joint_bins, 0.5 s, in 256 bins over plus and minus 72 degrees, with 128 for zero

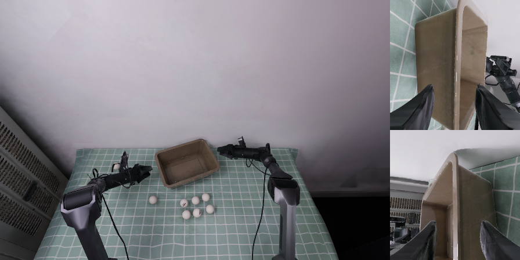R joints -4 143 -109 80 67 -41, 553 -145 107, 32 89 -33, 13 -39 -91, 39. L joints 20 120 -59 -91 67 57, 431 233 109, 51 -79 -35, 13 -33 93, 40. Camera -79 31 950, 68 -3 -73, -2 -100 2

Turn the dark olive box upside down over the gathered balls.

136 134 121 131 127 130 100 116 134 123 117 121 129 101
